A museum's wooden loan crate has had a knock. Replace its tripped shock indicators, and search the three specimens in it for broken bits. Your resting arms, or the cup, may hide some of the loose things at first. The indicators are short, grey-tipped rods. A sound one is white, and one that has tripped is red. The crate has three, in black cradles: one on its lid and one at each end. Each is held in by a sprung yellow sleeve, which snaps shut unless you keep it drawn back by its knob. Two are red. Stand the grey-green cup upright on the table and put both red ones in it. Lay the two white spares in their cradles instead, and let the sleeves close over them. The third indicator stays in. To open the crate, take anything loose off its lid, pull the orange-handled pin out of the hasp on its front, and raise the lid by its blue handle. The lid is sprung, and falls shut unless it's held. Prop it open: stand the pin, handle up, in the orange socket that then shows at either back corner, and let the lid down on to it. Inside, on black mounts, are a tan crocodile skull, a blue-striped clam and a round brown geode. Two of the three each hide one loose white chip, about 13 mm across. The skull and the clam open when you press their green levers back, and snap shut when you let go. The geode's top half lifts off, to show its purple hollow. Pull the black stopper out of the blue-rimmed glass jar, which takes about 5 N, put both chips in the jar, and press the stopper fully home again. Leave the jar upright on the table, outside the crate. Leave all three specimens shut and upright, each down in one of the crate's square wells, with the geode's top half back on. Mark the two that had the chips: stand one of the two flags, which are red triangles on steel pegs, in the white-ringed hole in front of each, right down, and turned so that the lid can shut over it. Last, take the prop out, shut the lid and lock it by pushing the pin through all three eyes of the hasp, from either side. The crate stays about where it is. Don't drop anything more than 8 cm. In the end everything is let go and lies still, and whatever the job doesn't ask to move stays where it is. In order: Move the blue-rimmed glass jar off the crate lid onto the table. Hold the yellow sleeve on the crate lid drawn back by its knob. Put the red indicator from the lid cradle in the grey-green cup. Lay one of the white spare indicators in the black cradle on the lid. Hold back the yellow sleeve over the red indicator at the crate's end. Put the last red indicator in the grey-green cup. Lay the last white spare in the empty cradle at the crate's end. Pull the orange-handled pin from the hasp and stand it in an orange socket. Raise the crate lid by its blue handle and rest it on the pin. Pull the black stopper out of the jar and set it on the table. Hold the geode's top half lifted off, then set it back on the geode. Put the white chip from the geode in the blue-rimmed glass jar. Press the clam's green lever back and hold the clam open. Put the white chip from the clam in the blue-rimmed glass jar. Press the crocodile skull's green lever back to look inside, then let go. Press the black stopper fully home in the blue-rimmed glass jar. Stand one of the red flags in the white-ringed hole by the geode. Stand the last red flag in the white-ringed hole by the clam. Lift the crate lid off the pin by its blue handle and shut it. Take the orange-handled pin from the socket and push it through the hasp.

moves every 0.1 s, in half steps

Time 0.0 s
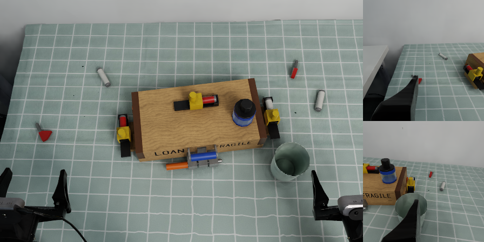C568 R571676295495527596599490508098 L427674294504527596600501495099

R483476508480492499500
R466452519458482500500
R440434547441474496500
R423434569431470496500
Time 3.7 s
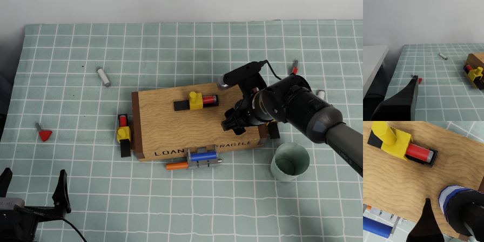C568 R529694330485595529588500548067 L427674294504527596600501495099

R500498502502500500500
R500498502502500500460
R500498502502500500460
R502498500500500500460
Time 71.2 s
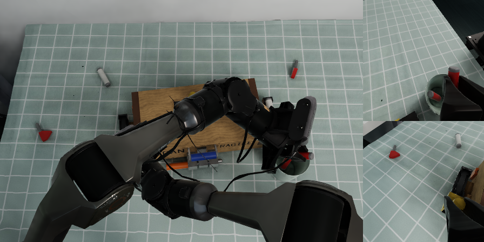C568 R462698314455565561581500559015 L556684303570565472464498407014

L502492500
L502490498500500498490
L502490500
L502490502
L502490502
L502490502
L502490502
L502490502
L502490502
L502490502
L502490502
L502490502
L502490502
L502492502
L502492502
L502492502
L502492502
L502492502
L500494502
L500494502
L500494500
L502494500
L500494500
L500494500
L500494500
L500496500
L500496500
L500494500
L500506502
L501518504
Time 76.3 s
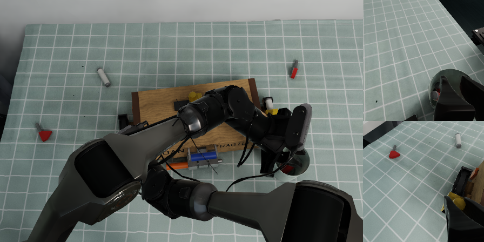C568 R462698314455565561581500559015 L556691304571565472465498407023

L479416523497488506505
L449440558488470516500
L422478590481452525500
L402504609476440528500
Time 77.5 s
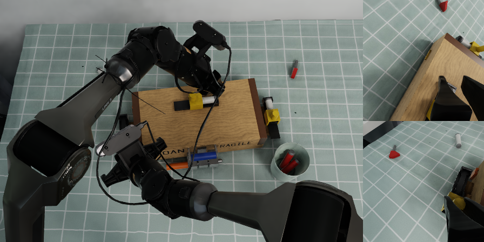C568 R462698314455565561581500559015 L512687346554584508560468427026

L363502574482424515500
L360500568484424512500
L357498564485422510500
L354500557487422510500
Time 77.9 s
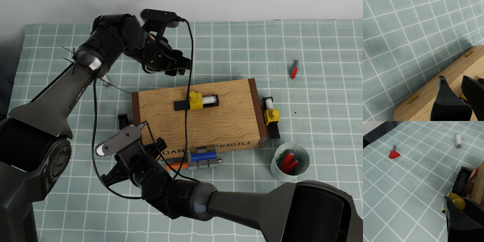C568 R462698314455565561581500559015 L490688357542589519587467463026

L352502551487420508500
L348510539487422510500
L349516529487422510500
L349524515485424510500
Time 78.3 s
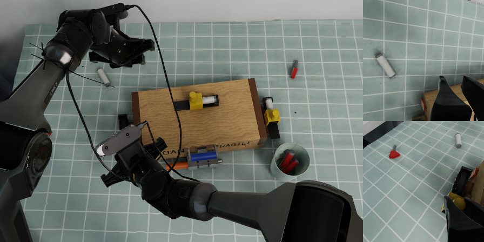C568 R462698314455565561581500559015 L467691363527593526595470507026

L349532503483424510500
L370540498487436508500
L393546497491446507500
L438540503497468505500
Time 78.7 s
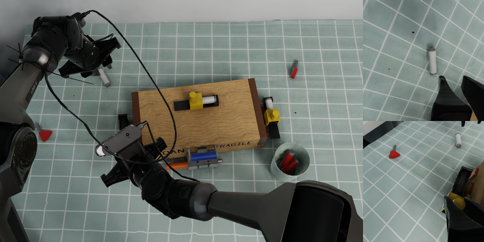C568 R462698314455565561581500559015 L447697363514596525587476542026

L473532508501486504500
L491522507
L494516503
L494512501
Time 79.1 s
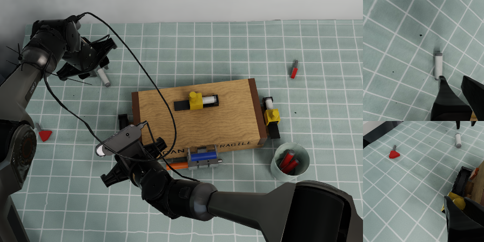C568 R462698314455565561581500559015 L446700364513596526586476546026

L494510501
L494510499
L494510499
L494510499
L494508501
L494508501
L496506501
L496506501
L496506501
L496506501
L496506501
L496506501
L496504501
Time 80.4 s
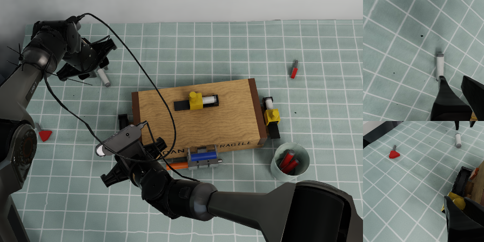C568 R462698314455565561581500559015 L445700364512596526586477546026

hold
hold
hold
L498520500498494500500
L494538503498490502500
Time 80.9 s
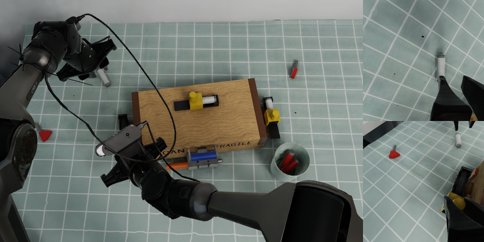C568 R462698314455565561581500559015 L445702364511596526585477547026

L497546505498490502500
L499546504500492500500
L503536508
L507530507502496498500
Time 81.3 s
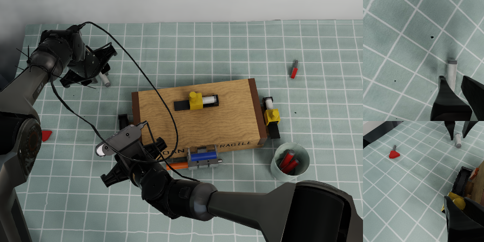C568 R462698314455565561581500559015 L444709365509596526583478551026

L509522507
L508516503
L508510501
L506504501
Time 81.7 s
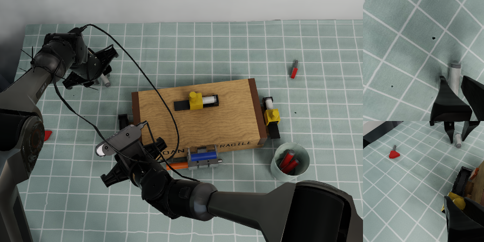C568 R462698314455565561581500559015 L444712365509596526583478551026

L506500501
L506498501
L506498501500500498473
L506496501500500498473
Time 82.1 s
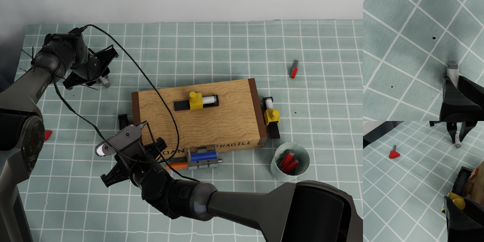C568 R462698314455565561581500559015 L444712365509596526583478551014

L506498501500500498486
L506496501500500498486
L506496501500500498486
L506498501
L506498501
L506466501
L504434501502502500490
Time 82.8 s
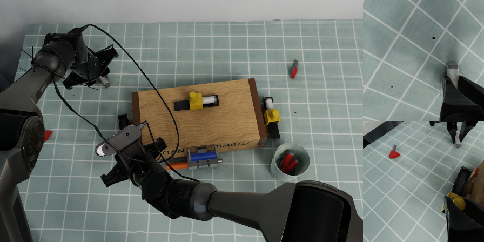C568 R462698314455565561581500559015 L444711365509596526583478551014

L525422464500514502490
L547416431499524504490
L564426396497534506490
L569440375495542509490
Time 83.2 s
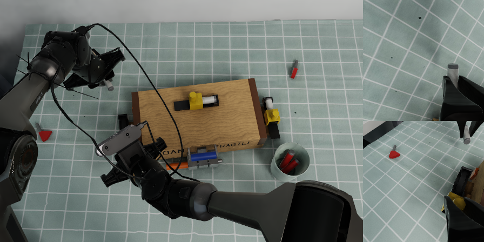C568 R462698314455565561581500559015 L451700354510596524589480541014

L562452364495544511490
L553456359495546511490
L539476377497540508490
L530494397501536506490
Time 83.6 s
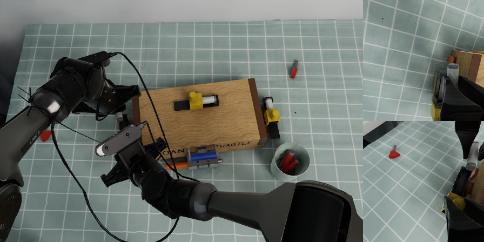C568 R462698314455565561581500559015 L460695333511598519597485520014

L517516437499522504490
L512526472500510500490
L507516495
L506506499
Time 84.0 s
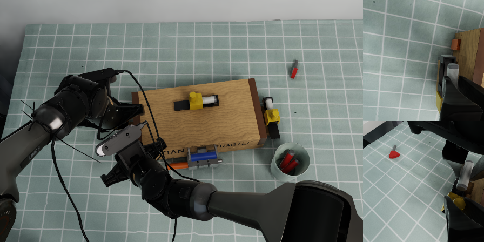C568 R462698314455565561581500559015 L461698327511598518598486514014

L504502499
L504500499
L504500499
L504500497
L504500497
L504500499
L504500499
L504500497
L504500497
L504500499
L504500499
L504500497
L504500497
L504500499
L504500497
L506504499500504500490
L506508499500506500490
L504512499500504502490
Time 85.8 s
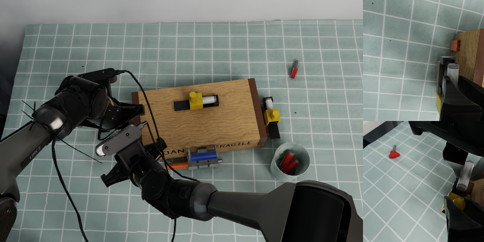C568 R462698314455565561581500559015 L461698327511598519598486513014

L502512500
L502508500
L502504500
hold
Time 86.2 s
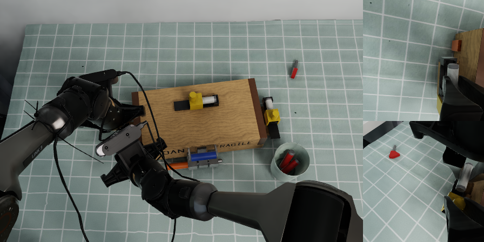C568 R462698314455565561581500559015 L461700327511598519598487512014

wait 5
L496504501500496498490
L492508503500494498490
L494512503500494498490
L496514503
L494512503
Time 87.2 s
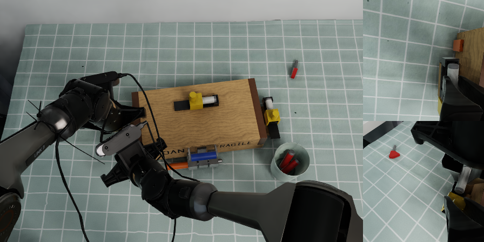C568 R462698314455565561581500559015 L461702327511598519598487512014

L496510501
L496506501
L494502501
L498500498500498500490
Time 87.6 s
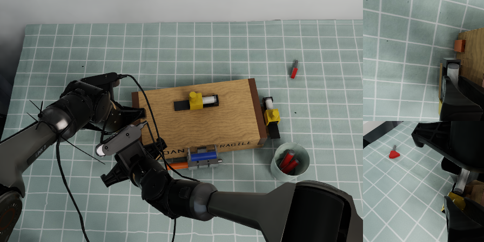C568 R462698314455565561581500559015 L461702327511598519598487512014

L502500498500502500490
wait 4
L500500498500498500514
L500500498500500500509
L500500498500500500505
hold
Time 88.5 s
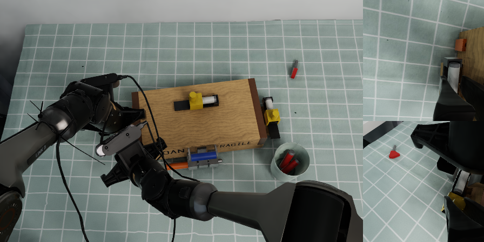C568 R462698314455565561581500559015 L461703327511598519598487512022

hold
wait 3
L501472504
L501446506502498500500
L476426513502490500500
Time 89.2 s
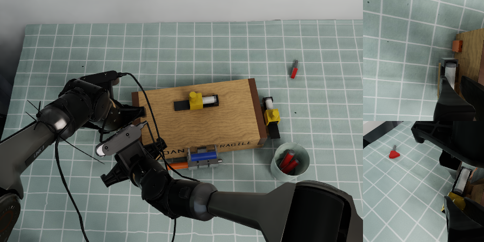C568 R462698314455565561581500559015 L461699328511597519598486512022

L450418519502482500500
L419426525502472500500
L399436528500466500500
R502500514 L410450523500470500500
